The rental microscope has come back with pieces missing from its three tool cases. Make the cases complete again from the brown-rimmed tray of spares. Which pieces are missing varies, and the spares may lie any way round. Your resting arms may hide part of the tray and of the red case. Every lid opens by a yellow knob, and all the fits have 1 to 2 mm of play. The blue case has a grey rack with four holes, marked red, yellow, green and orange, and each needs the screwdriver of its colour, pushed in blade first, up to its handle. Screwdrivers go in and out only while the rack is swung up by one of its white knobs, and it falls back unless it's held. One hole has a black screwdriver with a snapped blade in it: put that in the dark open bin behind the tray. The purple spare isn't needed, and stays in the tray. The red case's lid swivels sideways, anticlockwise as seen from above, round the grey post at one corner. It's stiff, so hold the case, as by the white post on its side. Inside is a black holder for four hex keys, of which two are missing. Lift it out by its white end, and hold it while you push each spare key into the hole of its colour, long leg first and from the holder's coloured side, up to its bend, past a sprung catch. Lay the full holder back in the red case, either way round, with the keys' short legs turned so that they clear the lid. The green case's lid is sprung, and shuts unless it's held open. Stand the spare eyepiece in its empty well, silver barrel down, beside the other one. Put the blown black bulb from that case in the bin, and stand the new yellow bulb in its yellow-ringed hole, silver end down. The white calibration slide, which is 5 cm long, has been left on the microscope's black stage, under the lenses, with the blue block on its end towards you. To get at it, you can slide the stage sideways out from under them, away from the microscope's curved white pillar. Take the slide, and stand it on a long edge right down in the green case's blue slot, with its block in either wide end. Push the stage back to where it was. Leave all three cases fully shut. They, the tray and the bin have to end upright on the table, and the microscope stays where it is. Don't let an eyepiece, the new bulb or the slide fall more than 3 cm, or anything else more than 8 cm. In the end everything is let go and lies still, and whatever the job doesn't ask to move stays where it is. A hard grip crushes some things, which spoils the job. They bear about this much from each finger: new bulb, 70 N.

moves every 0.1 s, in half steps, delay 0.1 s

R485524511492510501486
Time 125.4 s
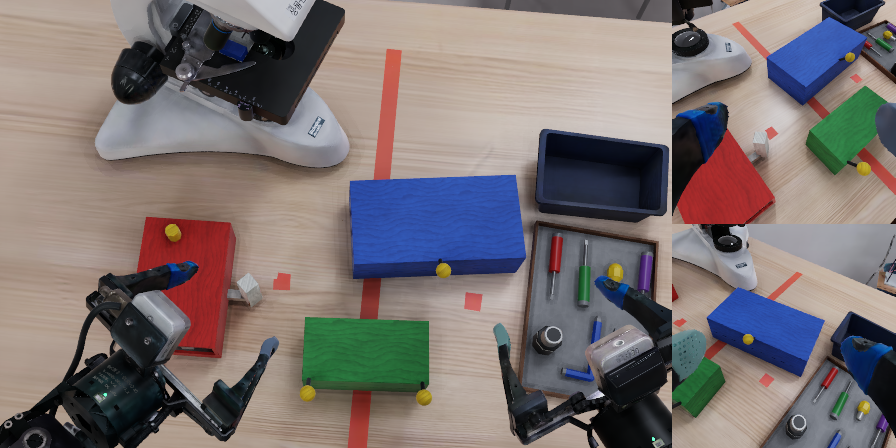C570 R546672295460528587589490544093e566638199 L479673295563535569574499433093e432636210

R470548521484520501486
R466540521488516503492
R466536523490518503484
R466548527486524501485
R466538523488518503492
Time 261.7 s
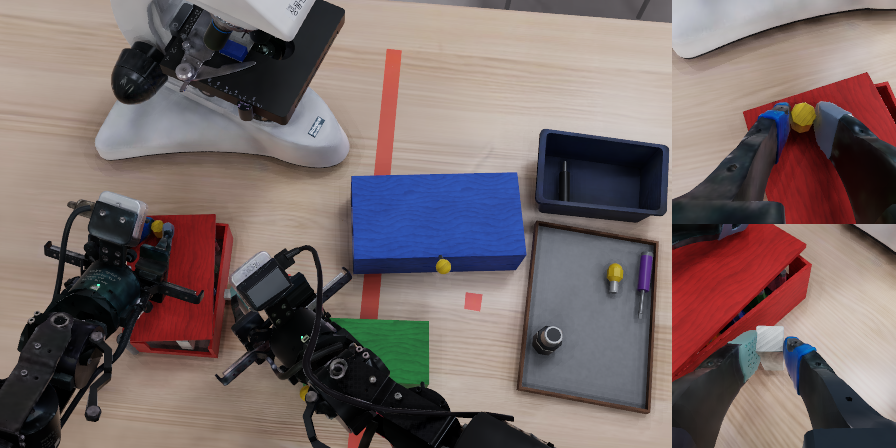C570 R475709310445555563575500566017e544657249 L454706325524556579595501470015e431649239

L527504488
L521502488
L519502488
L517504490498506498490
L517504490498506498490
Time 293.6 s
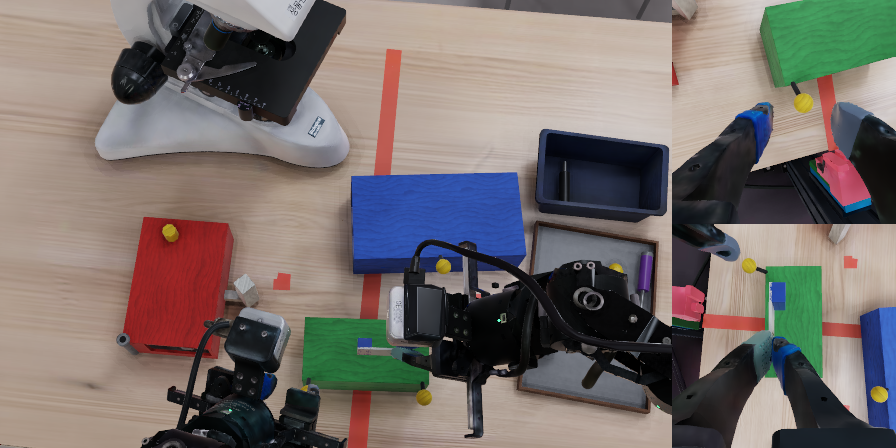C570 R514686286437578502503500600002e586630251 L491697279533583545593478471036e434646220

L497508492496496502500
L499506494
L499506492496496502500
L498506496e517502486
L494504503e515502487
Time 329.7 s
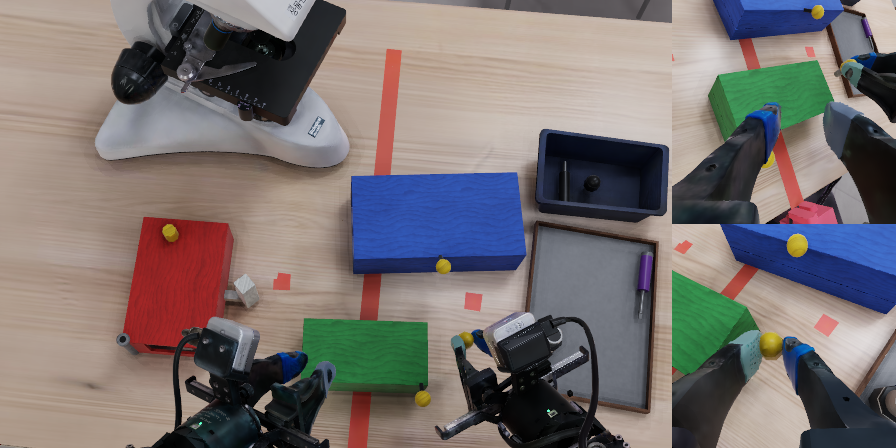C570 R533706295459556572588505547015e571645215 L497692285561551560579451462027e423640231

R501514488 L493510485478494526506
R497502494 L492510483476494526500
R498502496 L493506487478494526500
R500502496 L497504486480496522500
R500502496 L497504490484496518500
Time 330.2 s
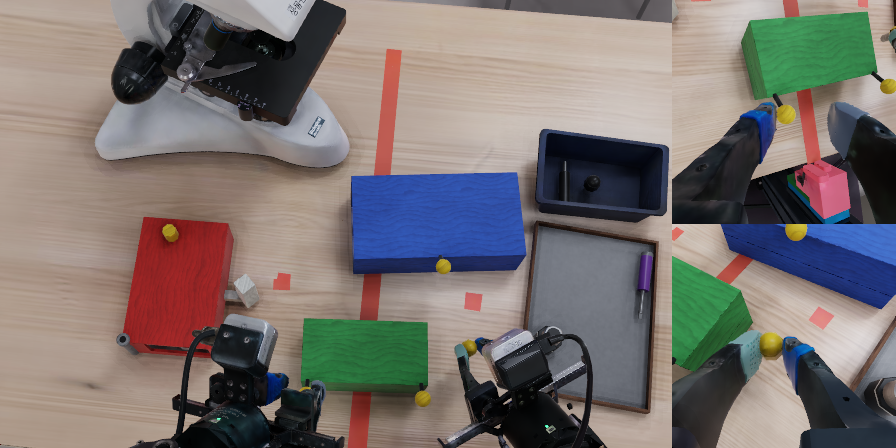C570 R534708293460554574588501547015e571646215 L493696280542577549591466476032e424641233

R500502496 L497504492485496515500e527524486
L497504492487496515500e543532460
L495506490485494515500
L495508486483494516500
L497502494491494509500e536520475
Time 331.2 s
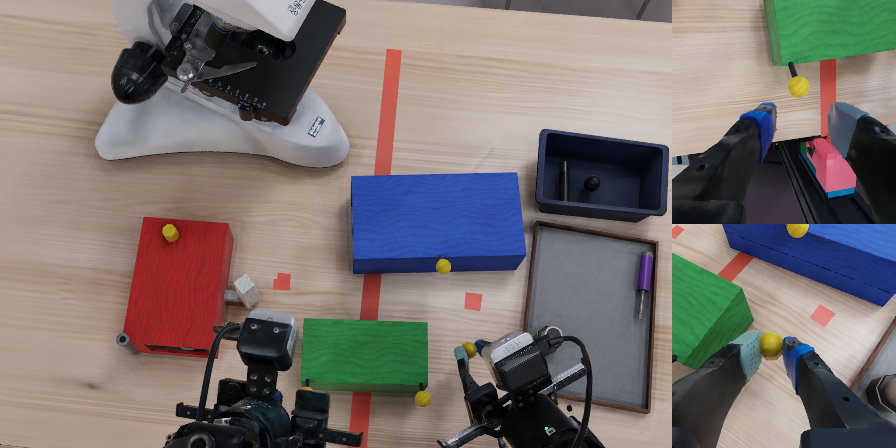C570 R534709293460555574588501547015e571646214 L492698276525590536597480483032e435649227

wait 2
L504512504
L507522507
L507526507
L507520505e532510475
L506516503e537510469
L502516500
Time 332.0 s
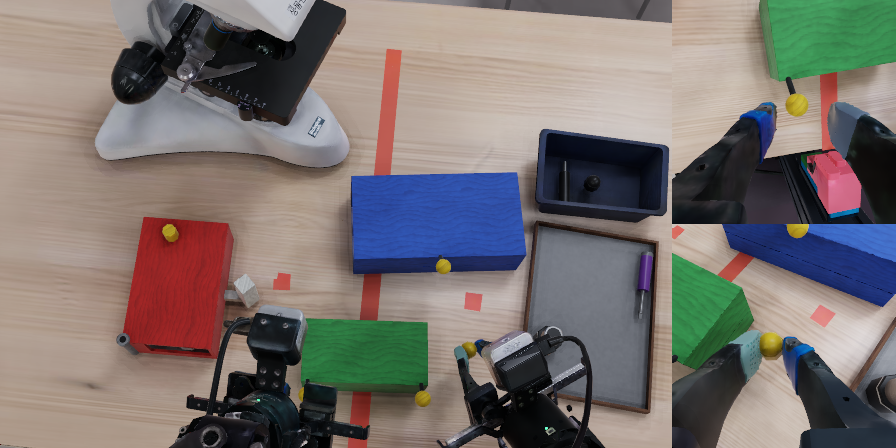C570 R534709293460555574588501547015e571646214 L494702279525589537596480482032e439651225

L500518500
L502516504
L503516506e530506479
L501508506e528504479
L498506496
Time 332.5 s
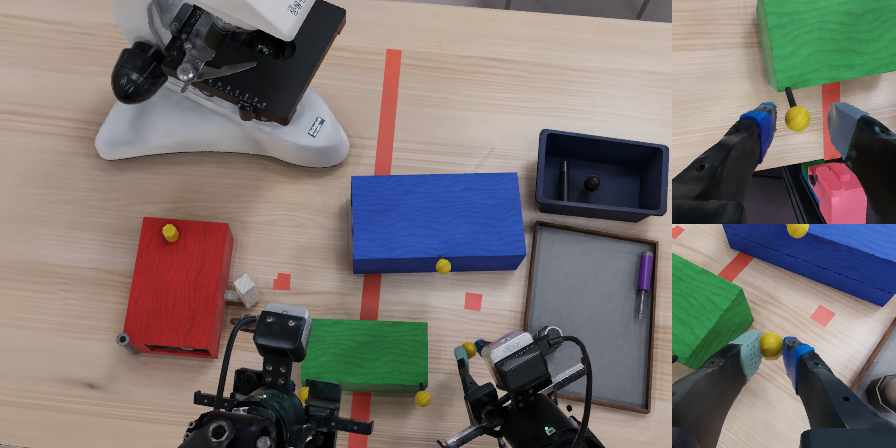C570 R534709293460555574588501547015e571646214 L494705280525589537596480482032e444653222

L498504496498498500475
L498502498498498500475
L498502498498500500487
L502502498500500500493
L502502498500500500493
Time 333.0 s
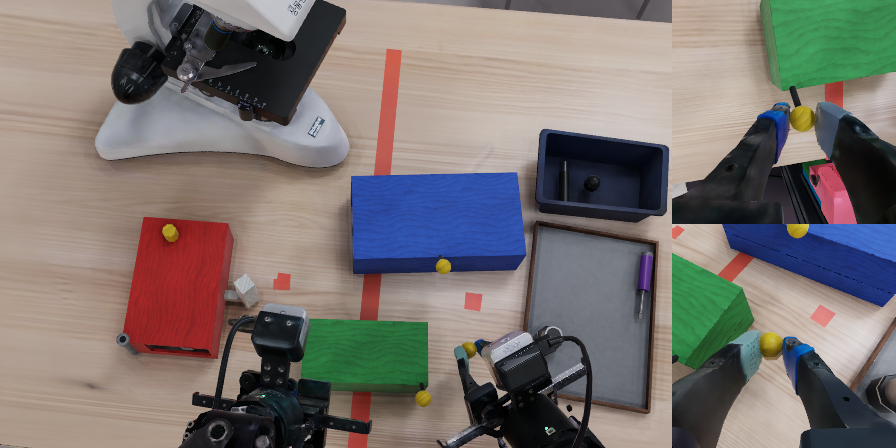C570 R534709293460555574588501547015e571646214 L494705280525590537597481483016e445653221

L500502498500500500493
hold
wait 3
L499478516506500499490
L499454534514500501490
L501442556520500498490
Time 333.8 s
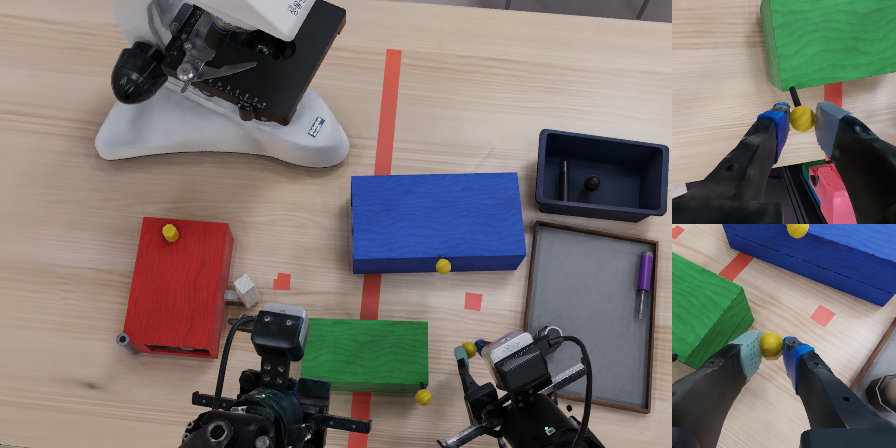C570 R534709293460555574588501547015e571646214 L494704281525589538597481482016e446653221

L504446566520498498490e527516514
L505460574520500498490e536520519
L504468584522498498490
L501488580518500498490
L501502572514500499490
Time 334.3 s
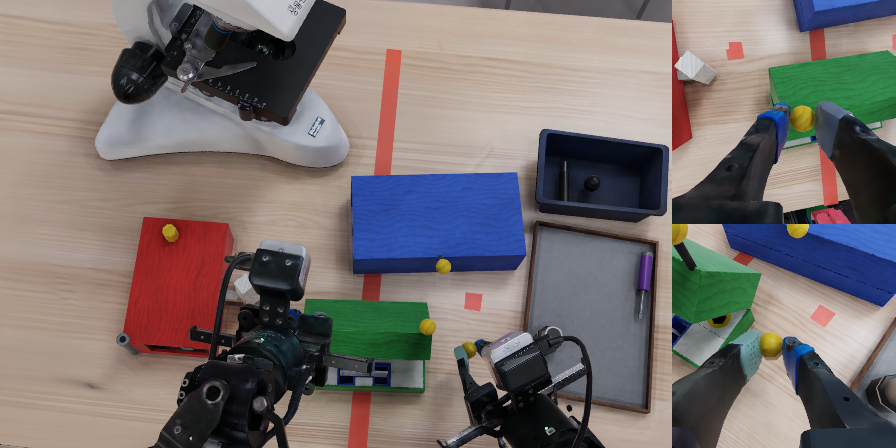C570 R534709293460555574588501547015e570646214 L494693298525581553596484479016e450656227

R472490499 L502516566512500499490
R447482497 L501522558510500499490
R445482497 L499520536506500499490
R458488500500498504490 L501524528504500500490
R466492501 L501526528504500500490
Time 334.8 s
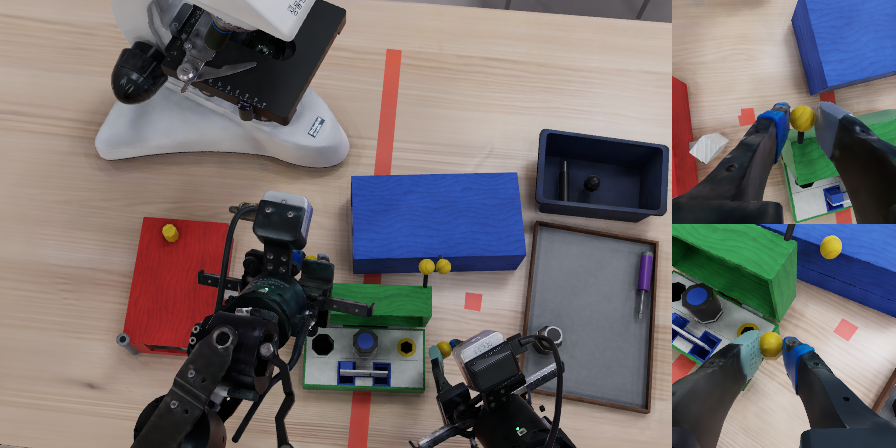C570 R527706292460555573588501547015e568647214 L495696312526573563596485477016e452659235

R466492503 L500526524504500500490
R472492505 L500524518
R482494506 L499518510500500500490
R489502509 L498510502
R491508511 L500506498
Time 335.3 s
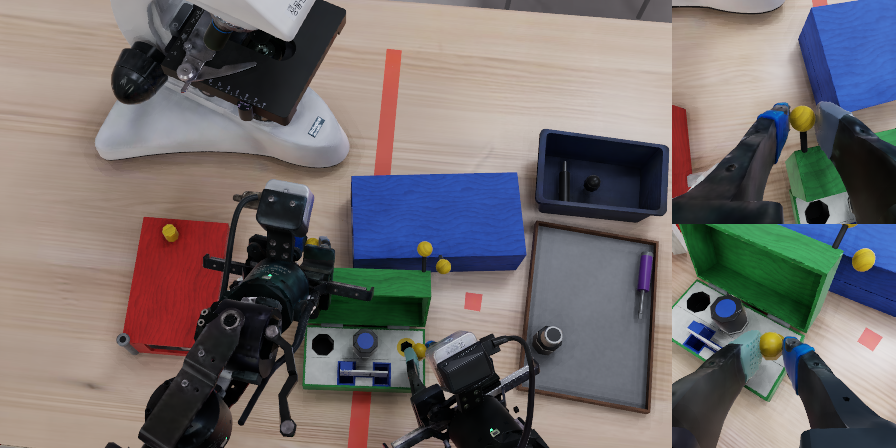C570 R521705292459555573588502548015e566648214 L495700318526570566596486477016e454660237

R493510513 L500506496
R493510513 L500506496
R493510513 L500504496e491498507
R493508511 L500504496e491498507
R495504509 L502502496
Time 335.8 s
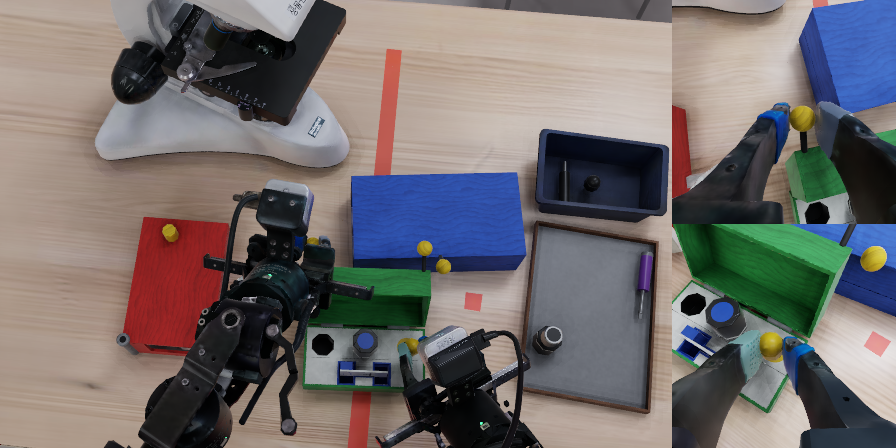C570 R519708294460555573588502547015e564650215 L495700318526570566596486477016e454660238

R497500506 L502502496
R496498504 L500502496
R496498504 L500502496
R496498504 L502502496
L502504498
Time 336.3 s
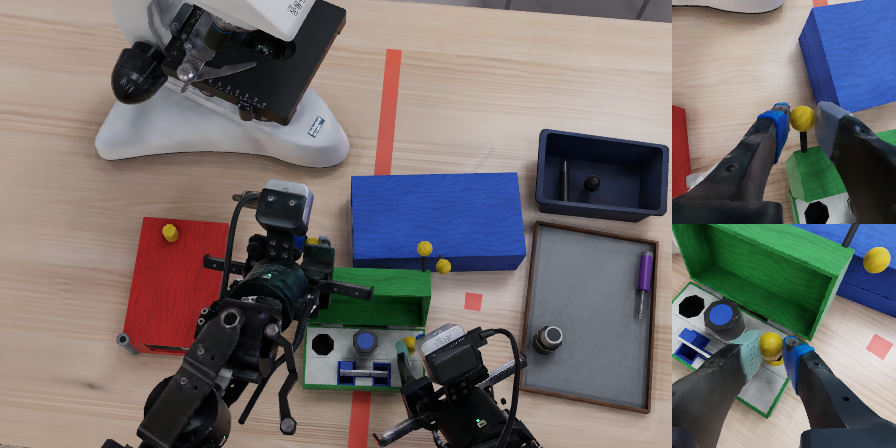C570 R519708295459555573588502547015e563651216 L495700318526570566596486477016e453659238

L502504498
L502502498
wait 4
R502502500
R502506500502500498490
R502508500
R500510500
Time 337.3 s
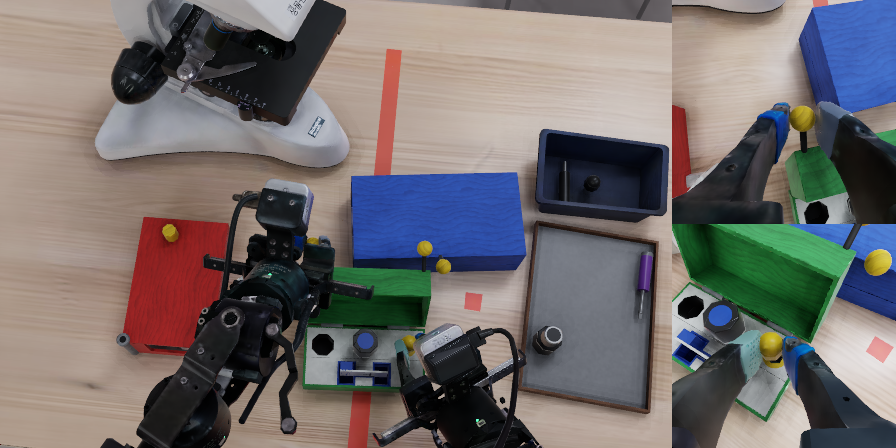C570 R519709295459554573588501548015e563651216 L495700318526570566596486477016e453659238

R502508502
R500508502
R500508500
R500508498
R502510500
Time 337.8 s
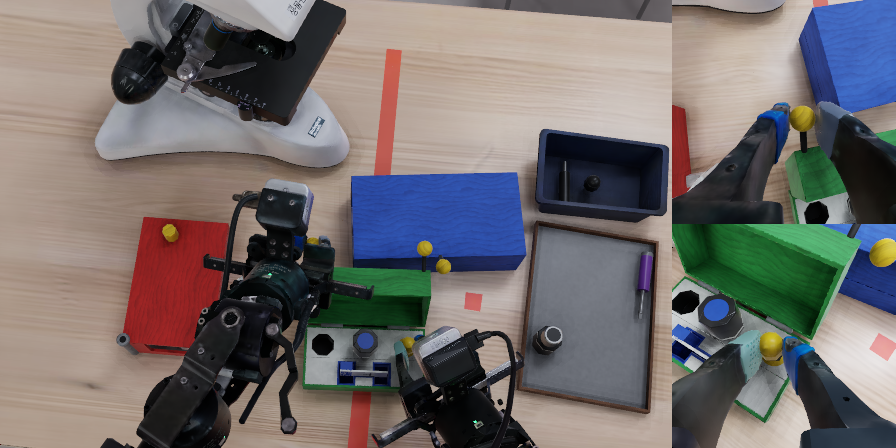C570 R519711295459554574588501548015e562652217 L495700318526570566596486477016e453659238

R500512502
R500514502
R498514502
R498508502
hold
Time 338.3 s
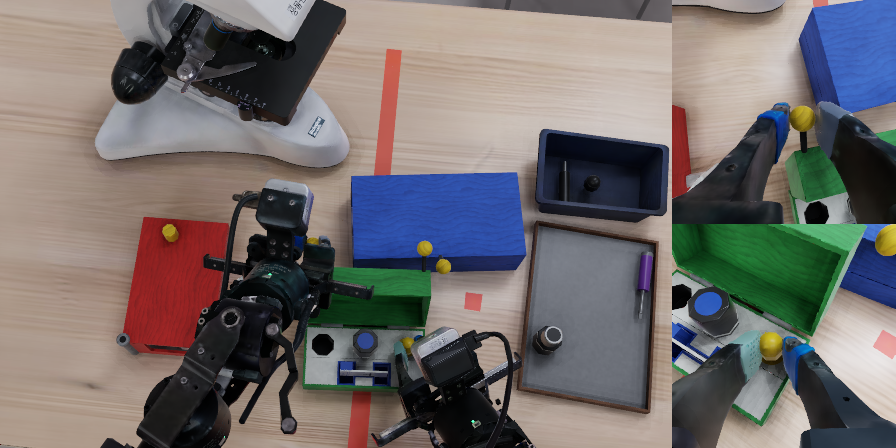C570 R519714295460554574588500548015e561652218 L495700318526570566596486477016e453659238

hold
hold
hold
R500500500500500500514
R500500500500500500509
R500500500500500500506
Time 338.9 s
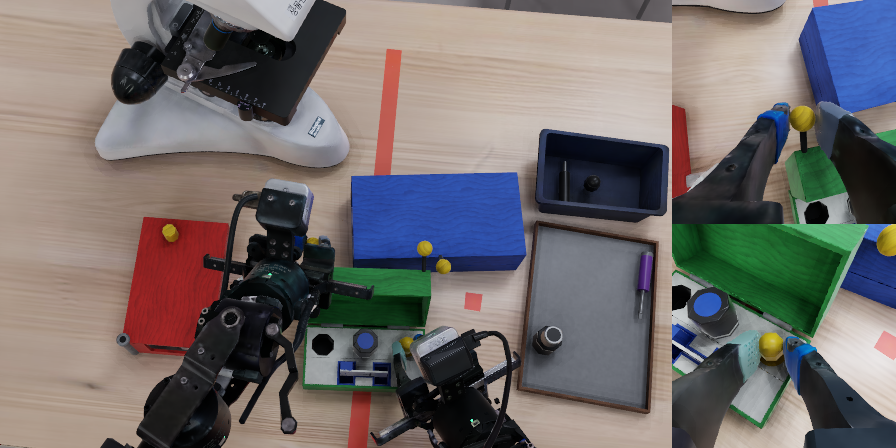C570 R519714296460554574588500548021e561652218 L495700318526570566596486477016e453659238

hold
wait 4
R507478493
R513458487498502500500
R531464487486510497500
R547486490473518494500
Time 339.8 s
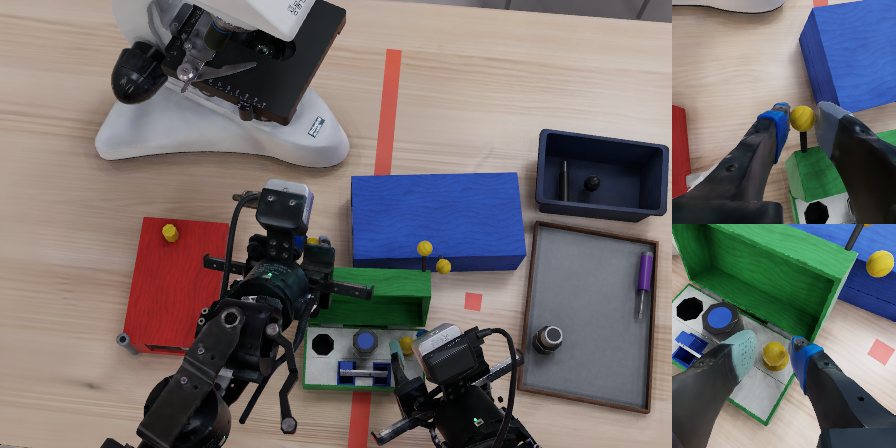C570 R519709295460555573588502547024e563651217 L495700318526570566596486477016e453659238

R554492499471522495500 L498486474492500501490
R555492503469522495500 L496468452486500501490
R555494505469522493500 L496468436484500501490
R553492507471522493500 L498474432484500501490
R553490509471522495505 L497486428484500501490
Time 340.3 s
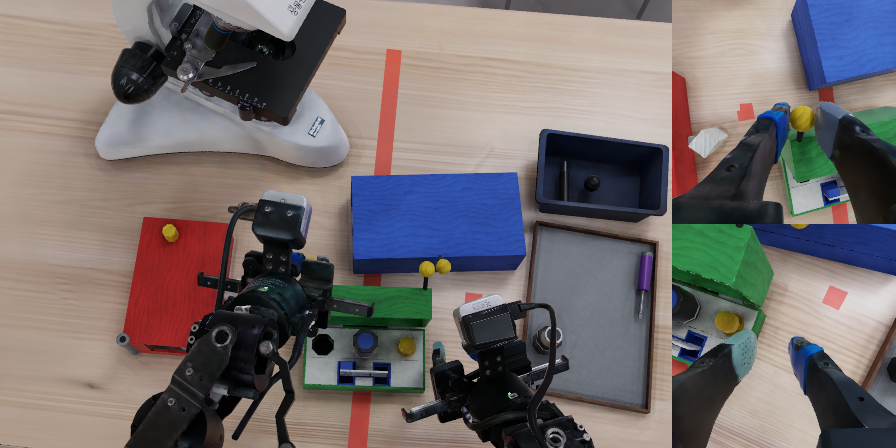C570 R531708293476576561595507529024e566649216 L495694309526576559596484479016e451658234

R553488511471524495505 L497494428484500501490
R553488513473524494500 L497508428484500501490
R551488513473522494500 L498516430484500501490
R553488511471522495500 L498528432482500500490e509486449
R551488513473522494500 L499534442484500499490e516488450
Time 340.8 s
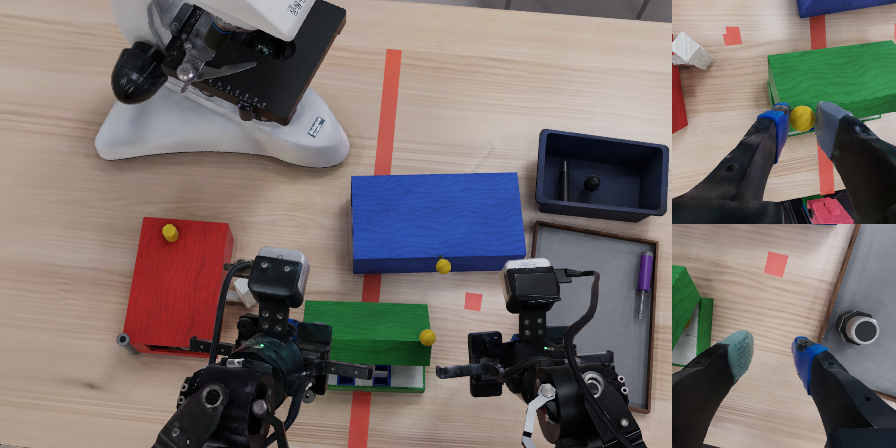C570 R543707293489591541599508508029e567651222 L494696291525585546597482481016e448656225

R535492513486514495500e498506526 L498518476
R531492511488512497500e498504522 L499508494502500500490
R528496501484514497500 L499516490500500500490
R527494506486514497500 L499518488498500500490
R521494506488510499500 L501514492498500500490
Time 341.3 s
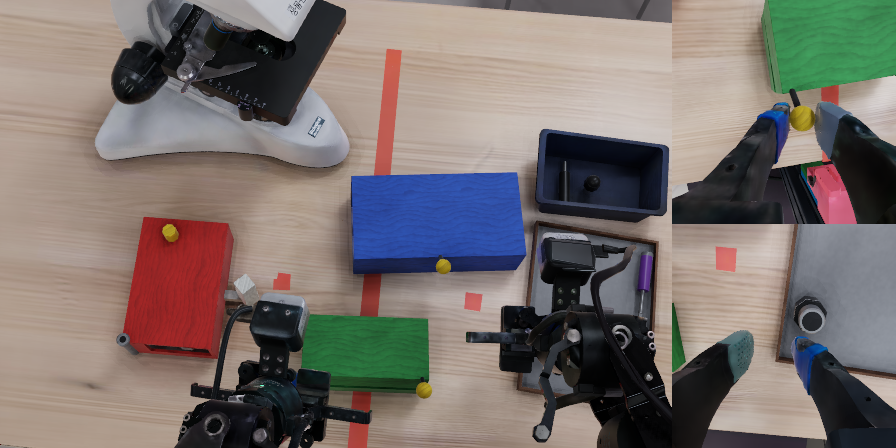C570 R551706294497596526600504495029e568652229 L494703281525590537597480483016e449653219

R513496507494506501500
R514496505494508499506 L501498506504500500518
R516496501490508499506e518490520 L501494508506500499518e509500491
R518496502488508499500e520488524 L499492512506498499513e509500493
R522496502490508497500 L492492523510496501500
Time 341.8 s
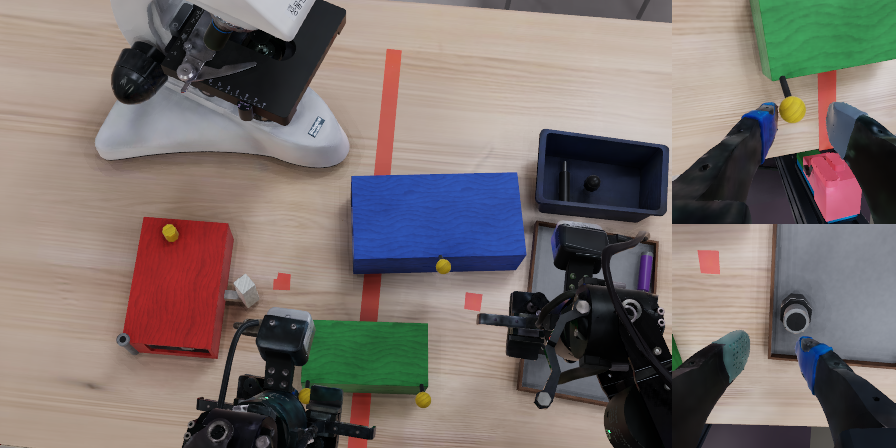C570 R554705295499598519599504489034e569651233 L495706277527591532596478482031e450653218

R522496502490508497500 L490490525510496503500
R518496500490508499500 L491492517508496503500
R512496503494506499500 L495494512506498501500
R506496501e515490509 L497498508
Re514490505 L498500504
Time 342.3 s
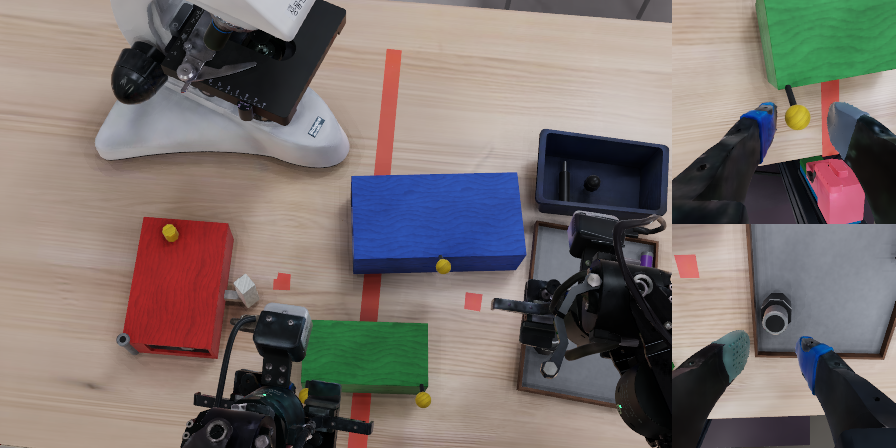C570 R557705295501599512599501483034e571650237 L494705279525590535596480482032e450653217

R508498499
R506498501
hold
hold
R502514500
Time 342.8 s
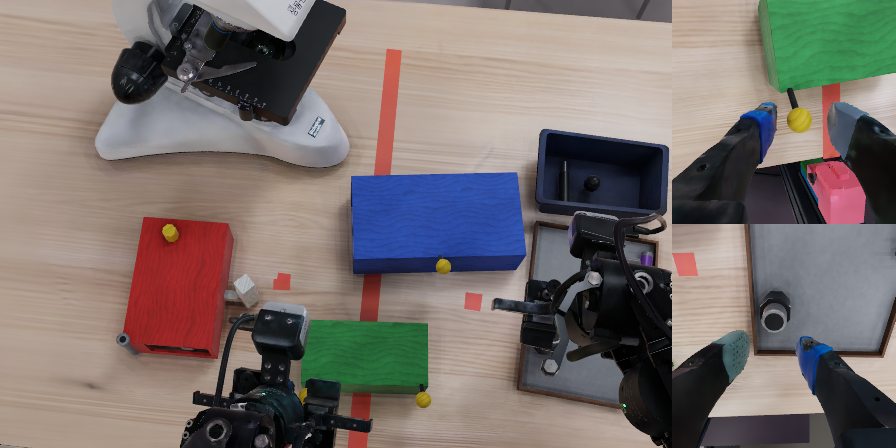C570 R558705295501599511599501484034e572649238 L494705280525590536596480483032e450653217

R502526502
R498530498
R492524499
R492520499
R494514499
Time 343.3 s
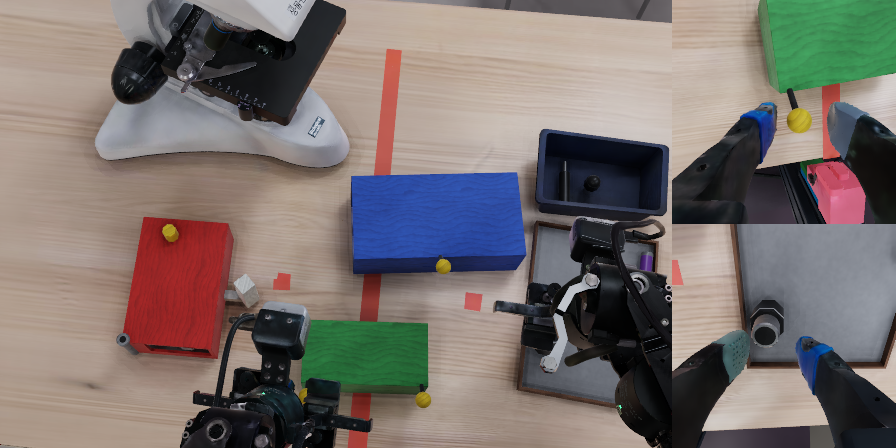C570 R559710295502599511598500482034e571650238 L494705280525590536596480483032e450653217

R494512501
R494514501
R494516501500500502500
R494514503
R494508501e504498504
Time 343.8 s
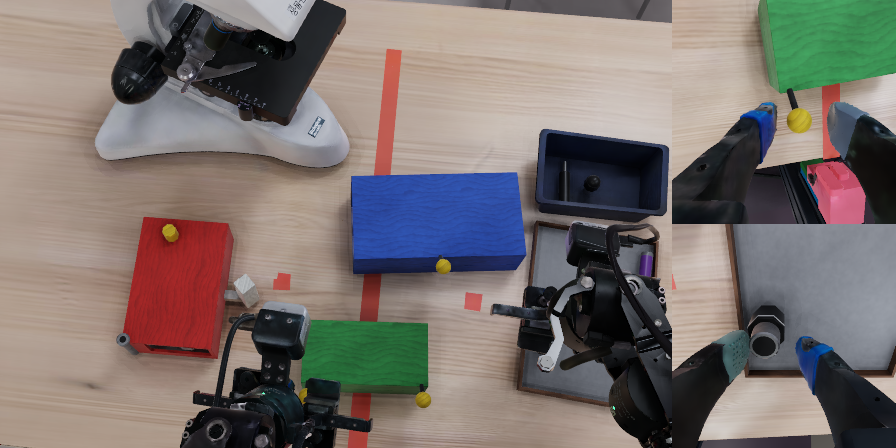C570 R559713295502599511598500482034e570651238 L494705280525590536596480483032e450653217

R494504501e506496503
R500500500500500498476
R504500502500500498476
R500500500500500500486
R500500500500500500491
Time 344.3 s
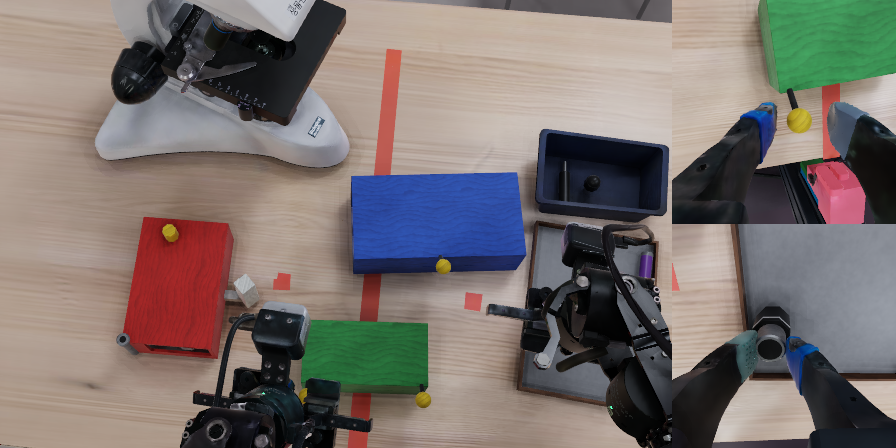C570 R558714296501599511598501482020e570650238 L494705280525590536596480483032e450653217

R500500500500500500491
R500500500500500500491
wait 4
R498474498502500502490 L495472494498500498505
R496448498506500503490 L491446487498500496505
R492448499517498507490 L504440500495500486500
R489462495525496510490 L519450508488502479500
R485476487529496513490 L528454524485502471500
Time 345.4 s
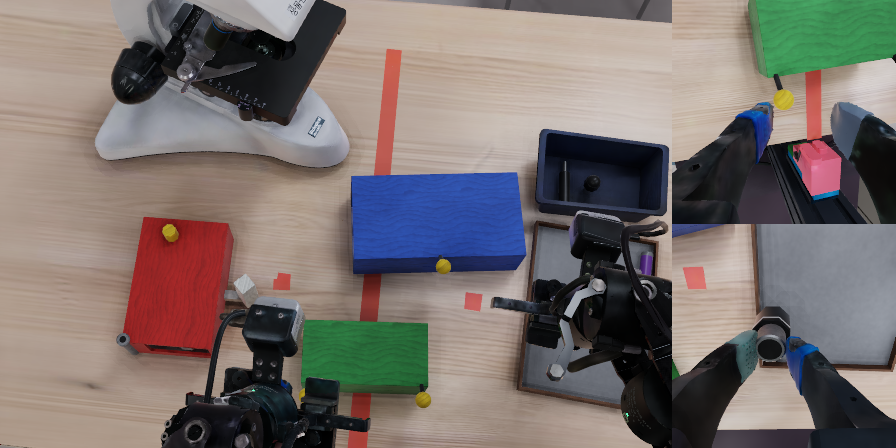C570 R557705297498598520598506483020e573649235 L495696278531590531595472484036e449653217

R482482482529496513490 L533456529485502469500
R480486478529496513490 L531460531485502471500
R478486478530496515490 L533460531485502469500
R478486478530496517490 L531462531483502469500e495514559
R476486478530496517490 L531462529483502469500e487510561
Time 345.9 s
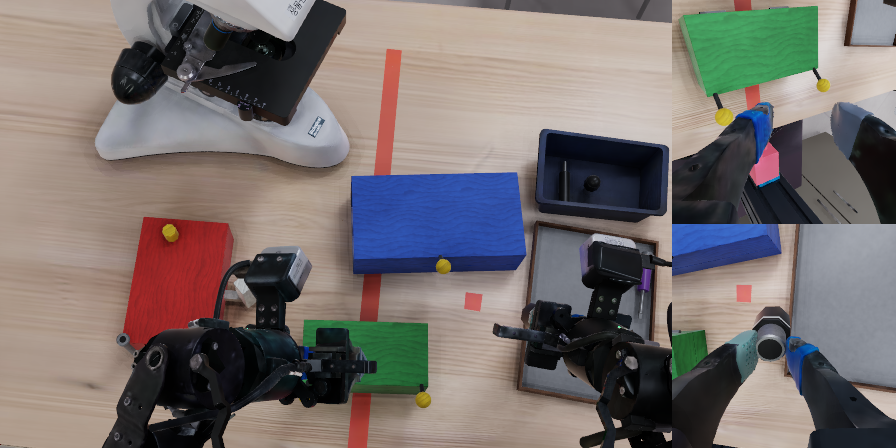C570 R553699297485586549597522491020e573646220 L504686284557581517582445488036e453658228

R476486478530498515490 L527466528484502473500
R474486480530498517490 L530464525481502472500
R476488480530498517490 L533464529481502472505e501504552
R480488482530498515490 L533462529481502470505e495500551
R482488482530498515490 L529468528484502473500
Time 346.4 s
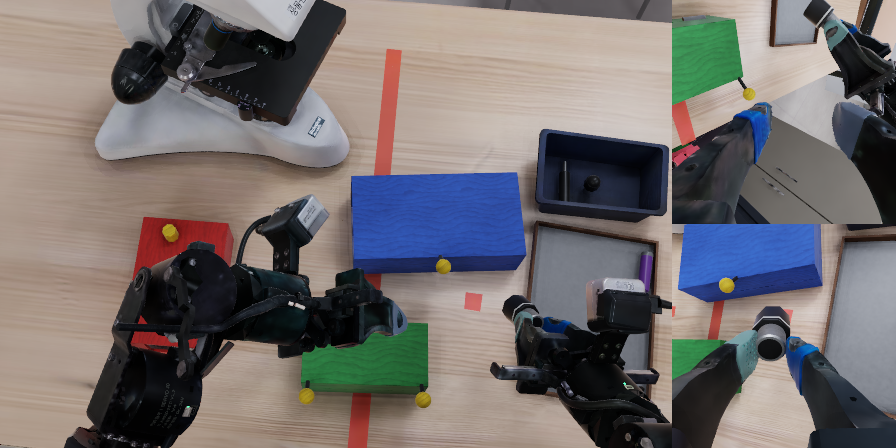C570 R547692296473564572594535504020e570642208 L513675290577563503563423498040e454660241

R482488484530498515490 L532468525483502471500
R482488484530498515490 L548486518486500477500
R481486486532498515490 L559506513491500485500e516500527
R481486488532498517490 L542510502495502492500e496496520
R479484488532498517490 L514506497
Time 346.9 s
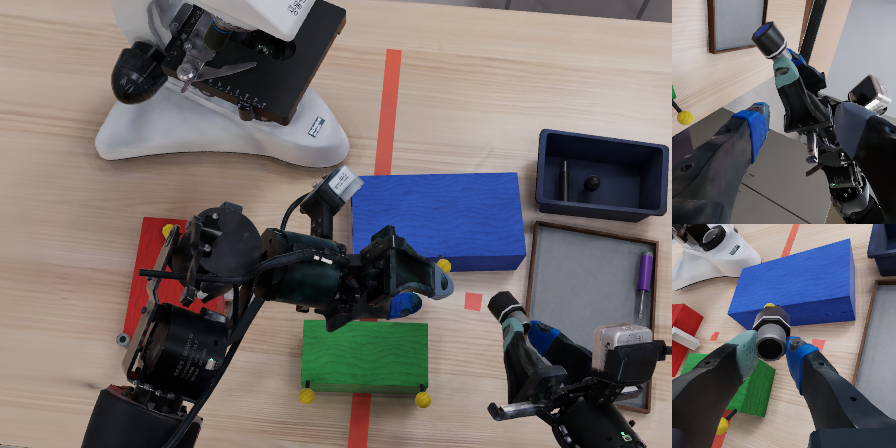C570 R542687294464535586588543519020e567640202 L524671294588547496547412507041e458660248

R479484490532498515490 L496504500
R479482492532498515490
R479482494532498517490
R480480496534498517490
R486490499521498510490e510510519
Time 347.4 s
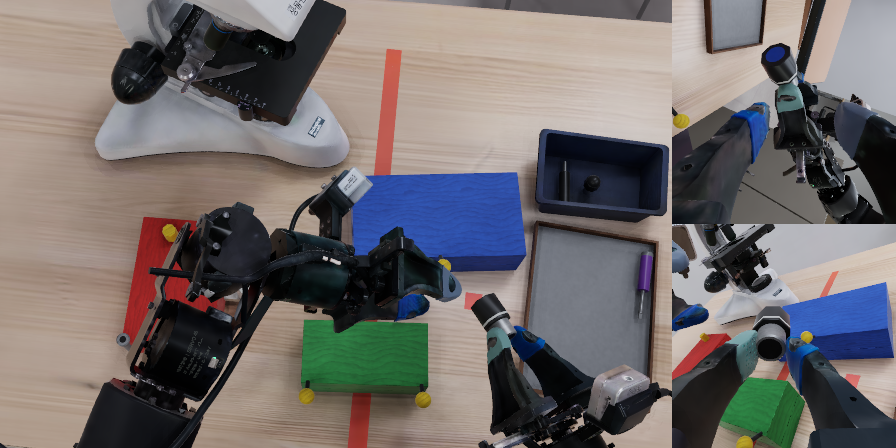C570 R538681292458504591581546535020e563643203 L525672294588547496547412507041e457660249

R488490501517498509490e516508523
R488484499521496508490
R488486499521498508490
R492492501512498505490
R490492501513498507490e512506521
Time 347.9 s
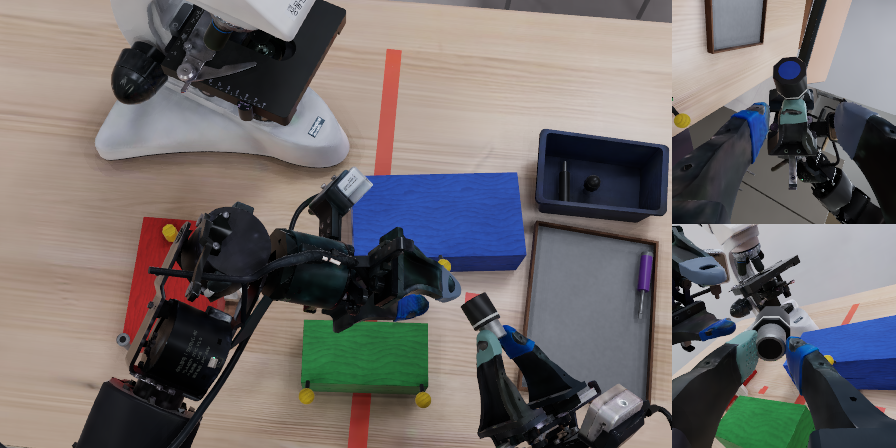C570 R535678291457485589577545544020e564646207 L525672294588547496547412507041e457660249

R490488499517498509490e514508527
R490490499519498506490
R492488501519498506490
R492494503511498505490
R494498503
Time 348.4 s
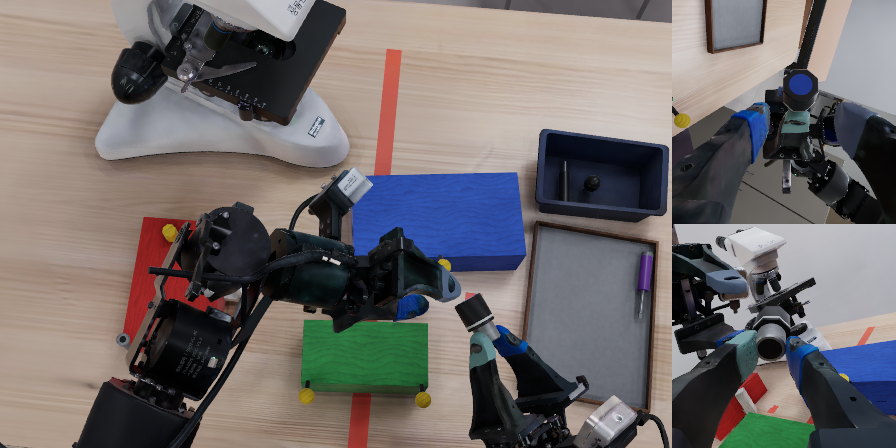C570 R533676290457471586574543552020e565648211 L525672294588547496547412507041e457660249

hold
hold
hold
hold
hold
hold
